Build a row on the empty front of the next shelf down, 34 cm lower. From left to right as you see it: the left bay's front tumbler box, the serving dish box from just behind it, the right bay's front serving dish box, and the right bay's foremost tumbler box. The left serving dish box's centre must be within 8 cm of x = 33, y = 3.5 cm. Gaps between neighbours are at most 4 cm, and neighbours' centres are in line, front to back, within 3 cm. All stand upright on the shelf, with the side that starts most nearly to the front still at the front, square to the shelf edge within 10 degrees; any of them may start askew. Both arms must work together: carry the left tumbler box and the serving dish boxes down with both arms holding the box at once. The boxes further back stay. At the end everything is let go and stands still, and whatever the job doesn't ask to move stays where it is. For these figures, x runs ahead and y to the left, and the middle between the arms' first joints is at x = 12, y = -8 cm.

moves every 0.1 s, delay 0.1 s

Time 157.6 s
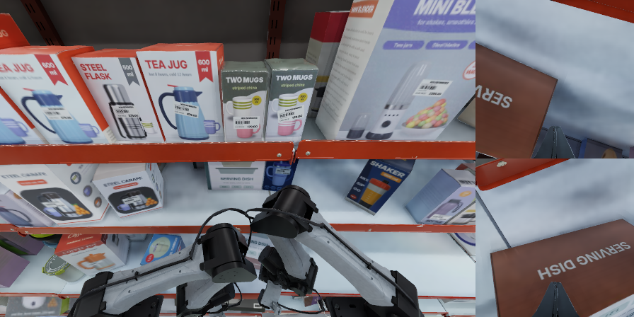C540 R523697307468590530410461521000 L481703309521576561406532492000

R497499486492500502500 L504492486498497494500
R497495499498501502500 L509486497502496493500
R494486513504503504500 L514473513509493490500
R490479523508505506500 L519460522515491488500
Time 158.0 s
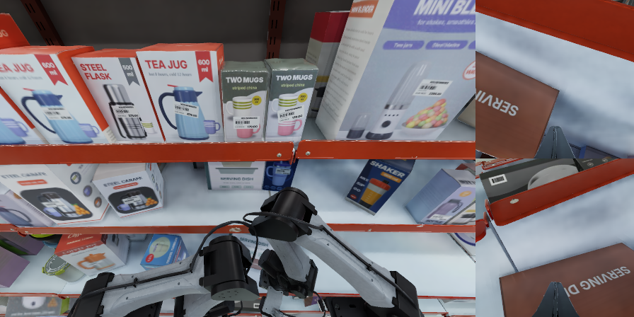C540 R522698302466592522410462522000 L482702304524576560407536492000

R491474520507504506500 L517458519513493489500
R499474513504503503500 L509462512509495493500
R504482505 L501474506505497496500
R505490503 L500483503503498498500
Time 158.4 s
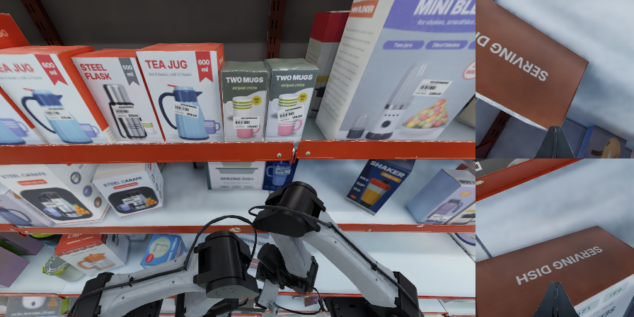C540 R518692307461588528414454522000 L487693309527567569411545491000

R506496501 L501489501
R507497501 L502490501
R506496501 L503490500
R506496501 L503491500
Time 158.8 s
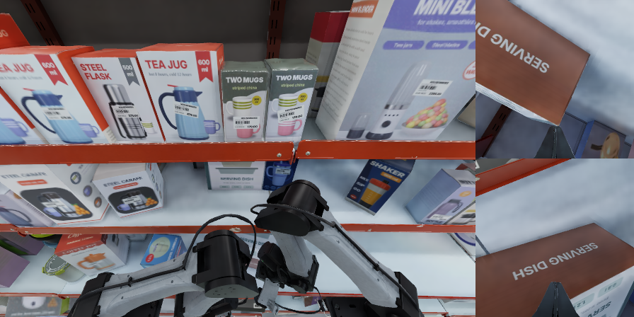C540 R518691308460587528414454522000 L486692310527566571411545491000

R506496501 L503491500
R506496501 L503491500
R505496501 L503491500
R505496501 L503491500
R505496501 L503491500
R505496501 L503491500
R505496501 L502493500
R505496501 L499496499
R504497501 L498499499
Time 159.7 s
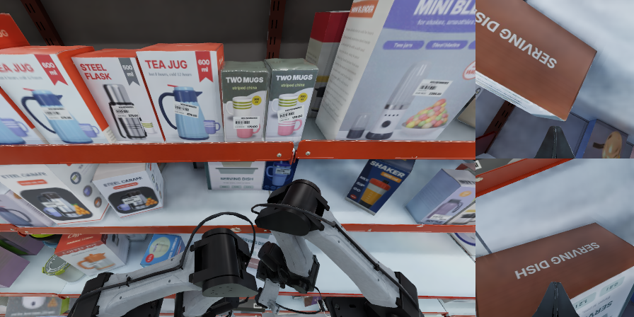C540 R519690307461588528414454522000 L487689310528565571412547491000

R502498502
R502499501
R502499501
hold
hold
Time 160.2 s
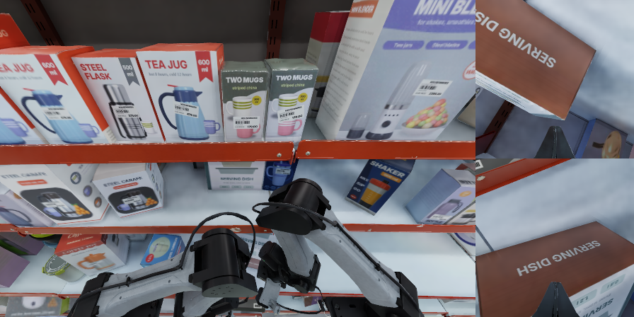C540 R519690307461588528414455522000 L487689310527565571412547491000

hold
hold
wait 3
R503502501498506501500 L500501502498496496500
R505503501495511503500 L499503504496492493500
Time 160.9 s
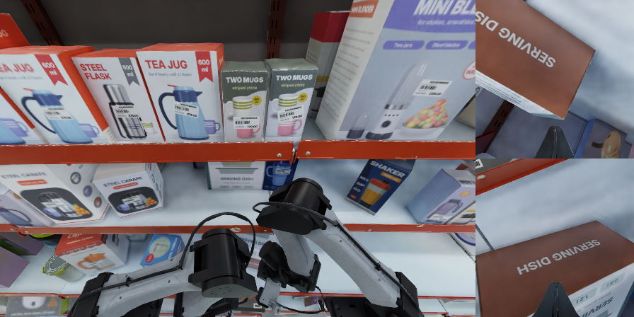C540 R520690308461588528414455522000 L487689310527565571412547491000

R509505502491521505500 L498505508493485487500
R513507501487529507500 L498507510491481482500
R515509501484535509500 L499509513489476477500
R518512499482539509500 L500510513488475474500
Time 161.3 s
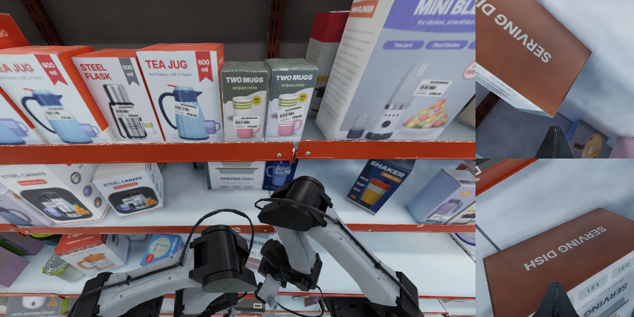C540 R522690310462588530422453541000 L485690312524566571420555476000

R520515497481541509500 L500512512487474472500
R520515496480542510500 L498513511487473472500
R520515496481543511500 L496515511486473472500
R519514496481543511500 L495517510486473472500
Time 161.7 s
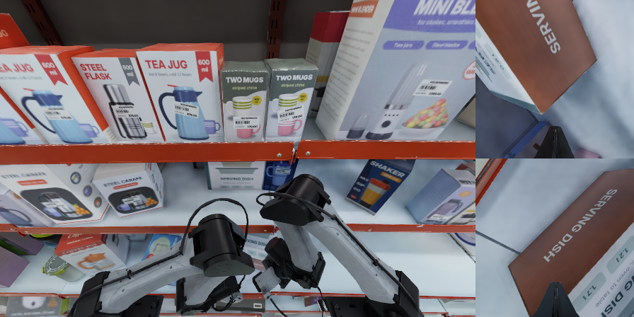C540 R526692312465589531449454573000 L484691316522567571446569452000

R519514494480542511500 L493518510486473472500
R519514495481543512500 L493518509486474472500
R518514495482543512500 L493517508486474472500
R518514493482543512500 L493518508486474472500
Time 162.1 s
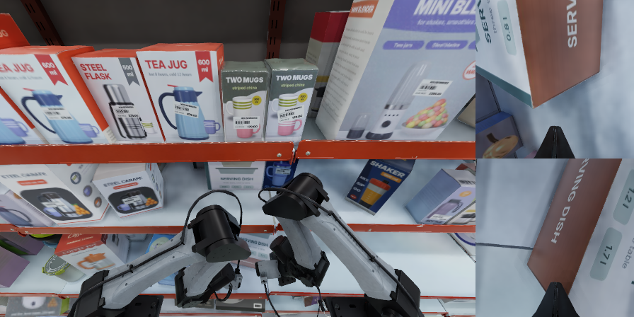C540 R532694313468589532489463592000 L482693321522569569483572433000

R517513495483543513500 L493517507486474472500
R516513496484543514500 L493517507485474472500
R515513497485543514500 L493516507485474472500
R514513497486543514500 L493516507486474471500
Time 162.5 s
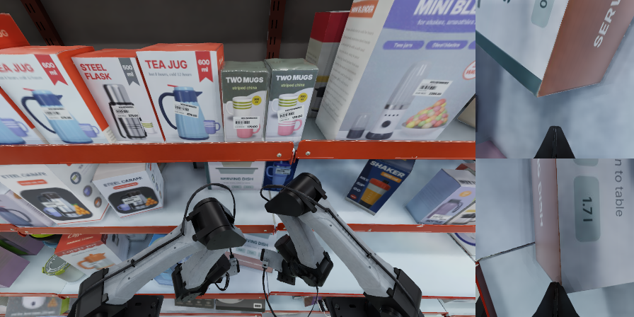C540 R536696315471589534532476591000 L480695324522571567521563426000

R512512501488544515500 L494515506486474471500
R512512504490545515500 L494516505486474471500
R511511507491545515500 L496515505486475471500
R509511509492545516500 L497515506486475470500
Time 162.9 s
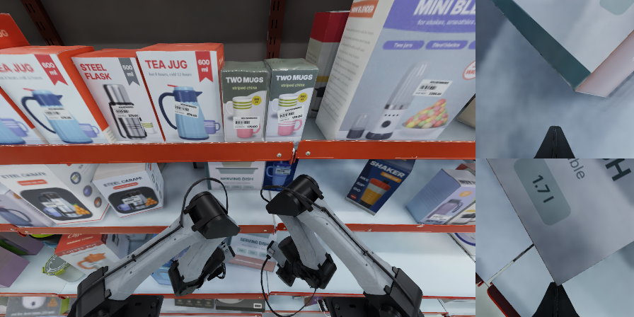C540 R539698315472589537569492572000 L478696328524572565557544430000

R507511510493545517500 L500515505485476470500
R506512509494545517500 L503514505485477469500
R506511507494543517500 L510513504486479470500
R505510507496541517500 L514513504486481471500
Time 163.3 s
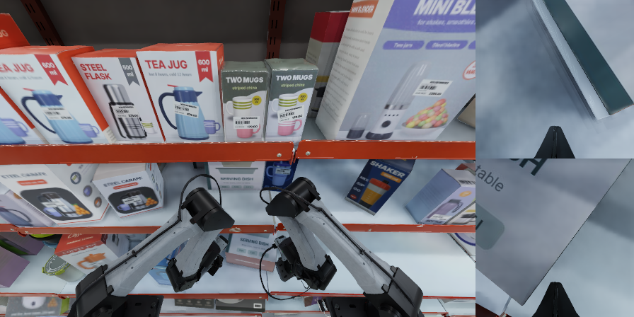C540 R541700319474586543592509538000 L477698331529572563582516445000

R504509505497533515500 L517512502488486475500
R503508503497527512500 L516511500489490479500
R501508500497517508500 L509511498492494487500
R500507499499510505500 L504510497495497492500
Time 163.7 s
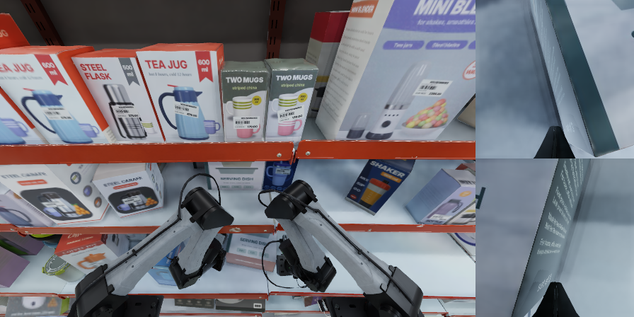C540 R542700321477584549597522508000 L483699333537571561590490457000

R500507498499505503500 L500510497497499496500
R501507497499503501500 L499510497497500498500
R500507497 L499509497
R500506498 L499508498
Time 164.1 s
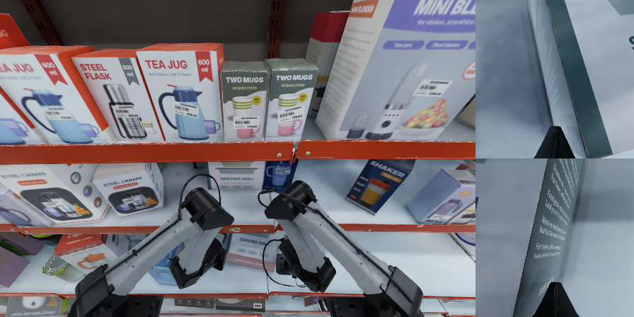C540 R542701321477584549597525502000 L484699332538570560591485460000

R500506498 L499509498
R500506498 L499509498
R500506498 L499508498
R500506498 L499509498
R501506497 L499509498
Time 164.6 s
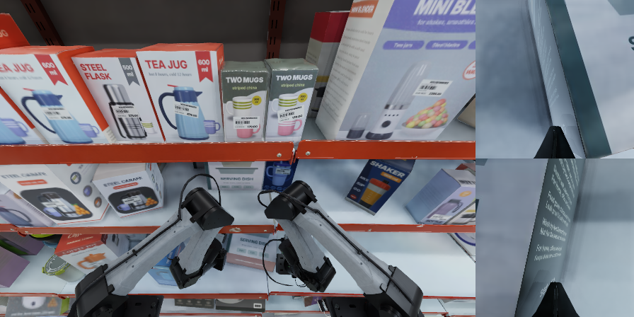C540 R542701321477584550597526502000 L484699332538571560591485460000

R501505497 L499508498
R500502499 L499508498
L499508498
L499509498
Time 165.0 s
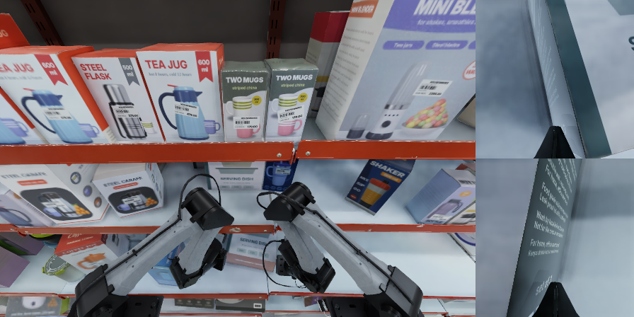C540 R542702321477584549597526501000 L484699332538571560591485460000

R496505505502499499500 L503516501496499497500
R493509511504498498500 L507523503493496495500
R471496516505494508500 L528507499493504489500
R451480517505489517500 L549487494495513484500
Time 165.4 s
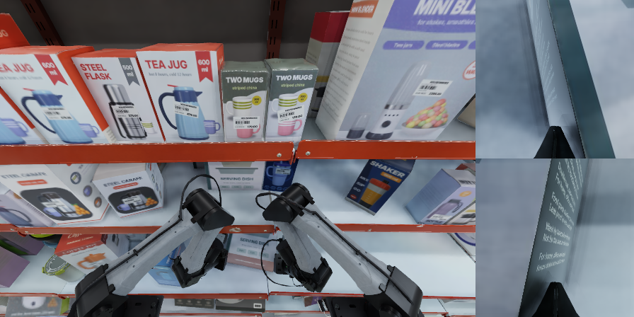C540 R540703323477583551597526501000 L485702333539572558591482462000

R443473513504486520500 L554478486496517483500
R436468511504484523500 L562472481495520481500
R437464505501484522500 L560467474494522482500
R436461501500483522500 L558462470494523483500
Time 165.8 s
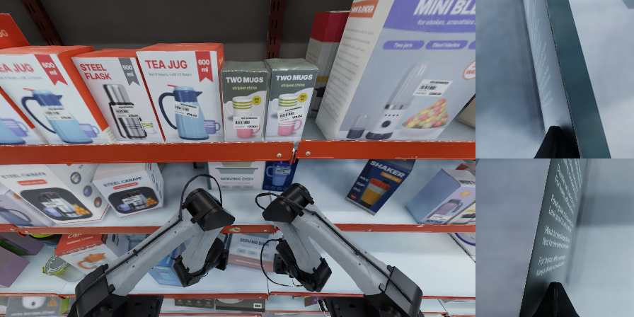C540 R540703323477583551597526501000 L486702331539573556591479464000

R432454497498482523500 L554456469494524484500
R431451495497482524500 L550451470494524484500
R429449491494482525500 L546450469492526483500
R428450487491481525500 L543452468490528483500
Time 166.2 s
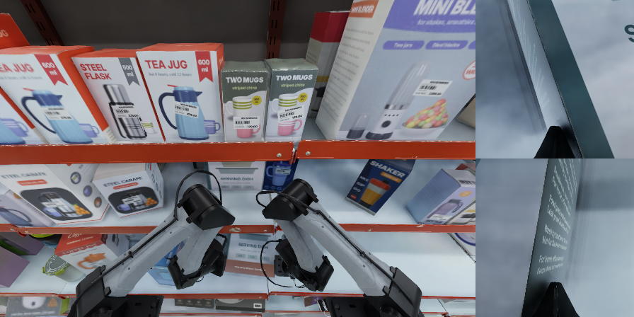C540 R539698318476586544597526503000 L484696323540579547589479460000

R429456485490482526500 L543460469490529482500
R429461486491483527500 L543466474491528480500
R431465486491484526500 L543470475491527479500
R432466485490485526500 L542471474490527478500
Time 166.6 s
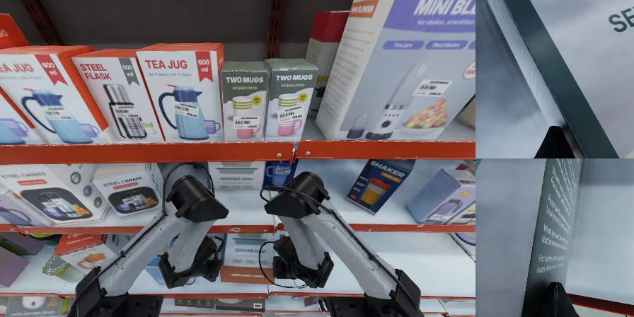C540 R536694312473590533596528503000 L480692314543584532585474453000

R432466486490485526500 L541473473489527477500
R432467486489486527500 L539476472489527476500
R432467486489486527500 L537476471489526475500
R431467485489487527500 L534477469488526475500
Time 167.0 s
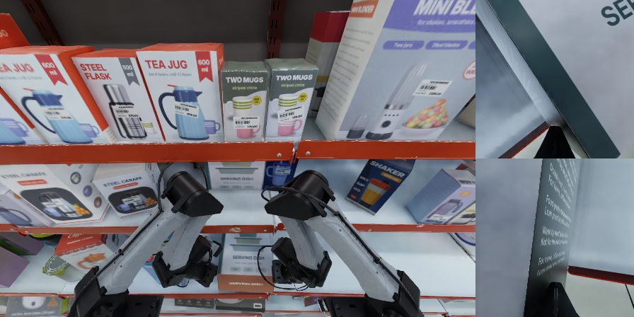C540 R534693306472593522596529502000 L479691307549586517578465449000

R432470475484486527500 L534479465485527473500
R434474465478486526500 L535480461482529471500
R435479461476487526500 L534484456480529472500
R435482463476488525500 L534487457480528473500
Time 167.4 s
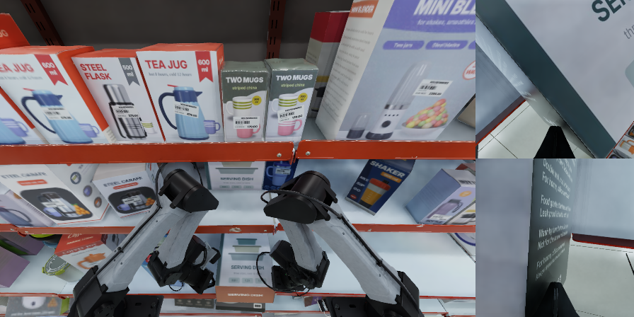C540 R533693296471596506596529499000 L477691297555583496569452446000

R441485475480491524500 L534490470485523475500
R447489484483493523500 L533491482489519477500
R461490493487496518500 L526491494494513483500
R474492495488497513500 L518494501497508489500
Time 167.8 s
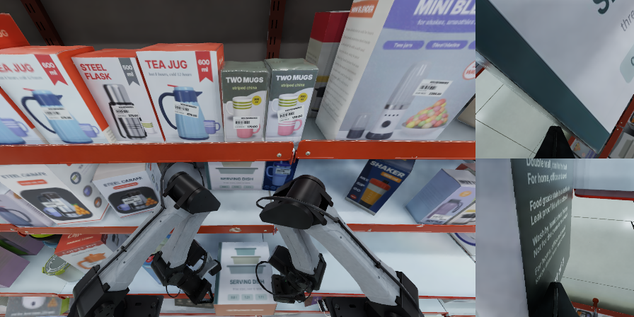C540 R532695288471595490596528496000 L477693287555579474560440447000

R492494490488498507500 L505497499497505496500
R510498483488499501500 L492500494497504503500
R516498484490499499500 L489499497500503503500
R520498488492499499500 L486498500502503503500
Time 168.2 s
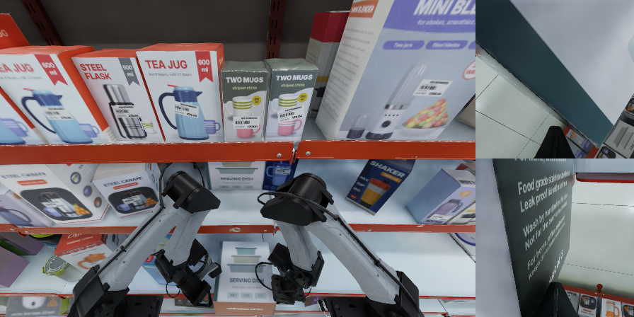C540 R532695286470594482595529492000 L475695285552579468561440448000

R516498491494499500500 L489497501502502502500
R511498490495498500500 L494497501502503500500
R506498490496497501500 L499497501502503498500
R504498490496497501500 L500497501502502498500
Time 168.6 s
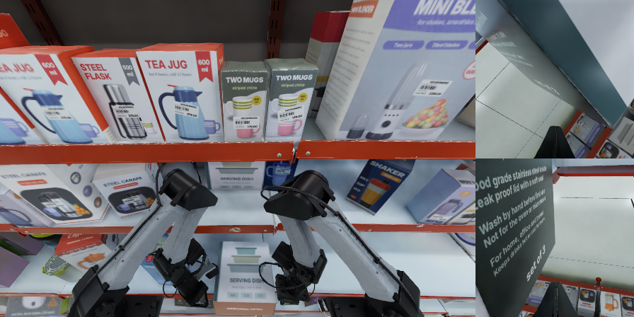C540 R536695285472594480596527490000 L472695285549581468562442447000

R504498491496497501500 L500497501
R504497491497498501500 L500497501
R503497492497498502500 L501497501
R503497492497498502500 L501497501
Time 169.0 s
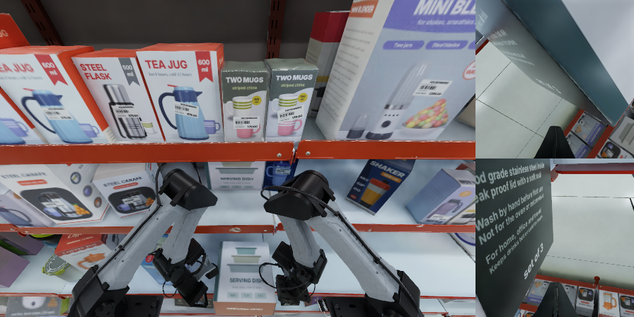C540 R536695285472594479596526490000 L472695285548582468562442447000

R503498492497498502500 L501497501
R503498492497498501500 L501497501
R503498492497498501500 L501497501
R503497493497499502500 L501497501
R503497493497499502500 L501497501
R503497493497498501500 L501497501
R503497492497498501500 L501497501
R503497493497498502500 L502498501
R503497493497499502500 L502498500
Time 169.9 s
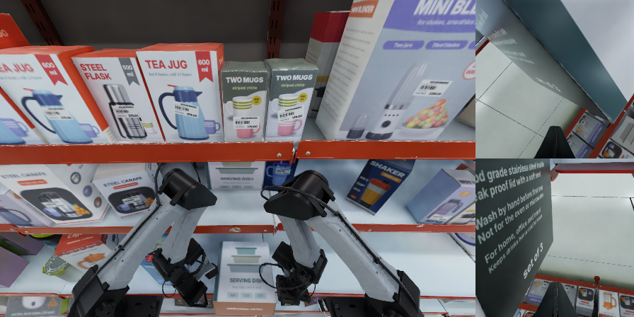C540 R536695285472594479596527490000 L471694285548582469562443446000

R503497493497498501500 L502498500
R503497492497498501500 L501499500
R503497493497499501500 L502499500
R504500496499500502500 L501501503500496501500
R505502500500502502500 L500503505500492503500
R506505505502504502500 L498507511501485506500
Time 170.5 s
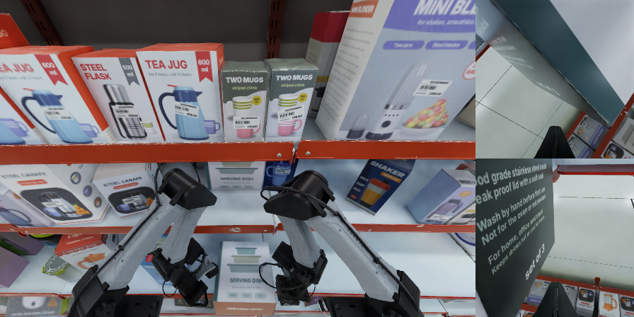C540 R536695285471594480596528491000 L472694286550582470561443445000

R508507510504506501500 L496511513500480509500
R507508514506506502500 L495515515499475511500
R507509516507507502500 L492518515497472512500
R507507513505506501500 L491517511496474510500
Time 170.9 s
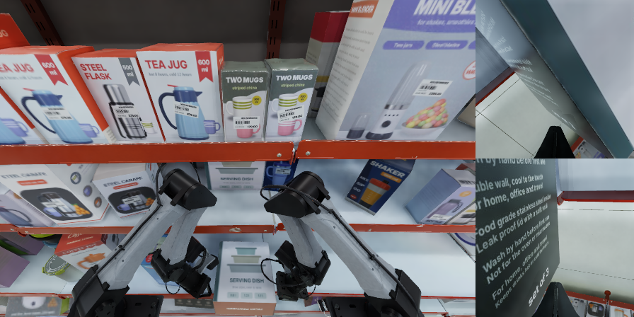C540 R536698290465593488593533487000 L474695293551584485572448455000

R507506509504505500500 L493515509497478509500
R504504509504504501500 L494514508497481507500
R504504510504504501500 L496513508498482506500
R504504510503504501500 L496513509498482505500
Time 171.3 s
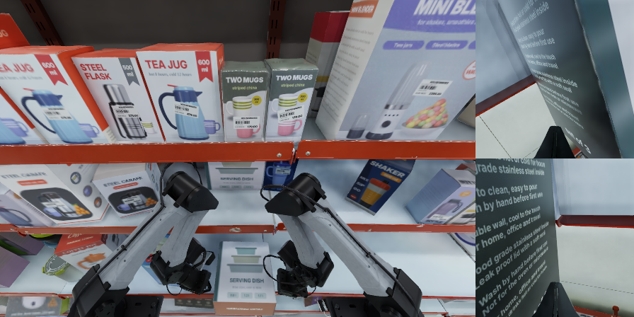C540 R536700294464593496592535485000 L473698298549587495583452472000

R503504511503504502500 L497512510498483504500
R501504512504503502500 L497512510498483504500
R501504512504503502500 L498512511499483503500
R500504511505503502500 L498512510499483503500
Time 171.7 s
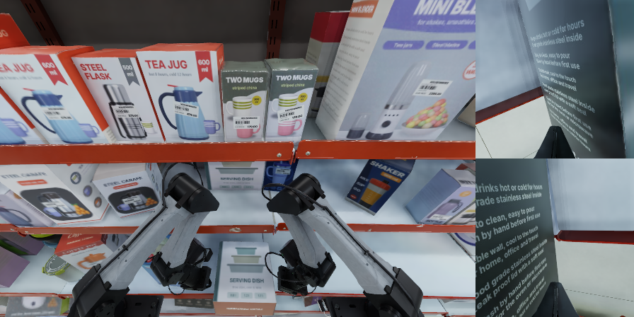C540 R537701297462593501591538483000 L473699301547588502587454485000

R500504512505503503500 L498512510499483502500
R501504511504503502500 L498512510498483502500
R501503512503504502500 L498512510498483502500
R498502516505504504500 L500512513499480500500
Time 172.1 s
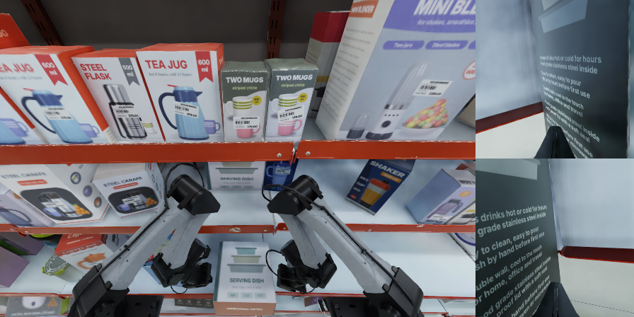C540 R537702301460591507590541482000 L473700305547588509588453498000

R496502519506504506500 L501512515500477498500
R495502517505504505500 L500512512499478497500
R495500514503503504500 L499512509498481497500
R488498508501500505500 L507509505496489496500
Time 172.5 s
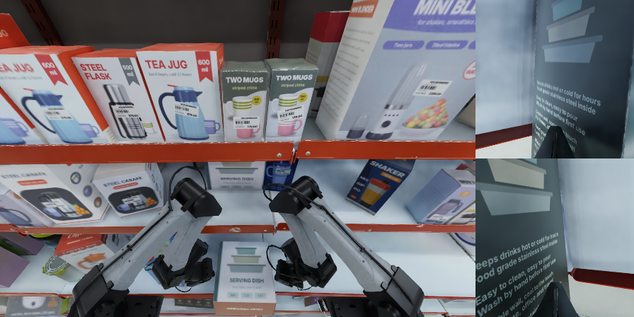C540 R535703306456589515587546481000 L475701310548585520585449514000

R482498503499499506500 L515506501495496495500
R473490503499495512500 L527496500496503489500
R466481502500491518500 L536487500497509484500
R463477498499489520500 L539481496496511482500
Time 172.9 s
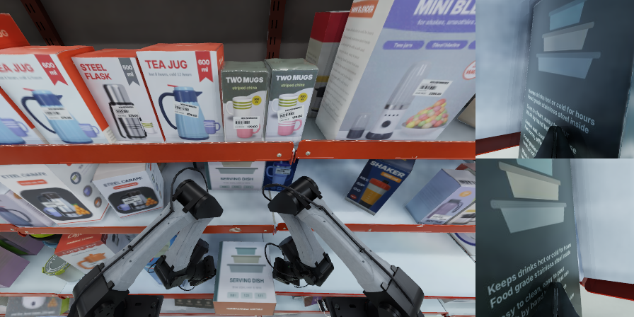C540 R533703308454587517585548481000 L477701312550584521582446520000

R458473493498488523500 L543476492495514479500
R458474487496487523500 L542476485493515480500
R459475480494486523500 L541476480491515481500
R461476477493486521500 L540476481492515482500
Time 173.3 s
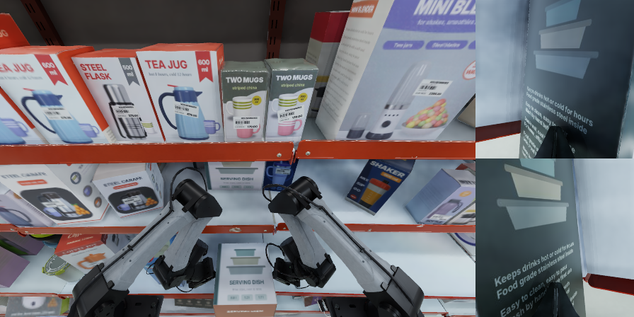C540 R532702307452586516584551482000 L477701309551584516582446521000

R461476477493486521500 L541477483492515483500
R473484480493488515500 L530486489494511489500
R485492482492491510500 L519494494495507494500
R497497483492494505500 L504499494496504500500
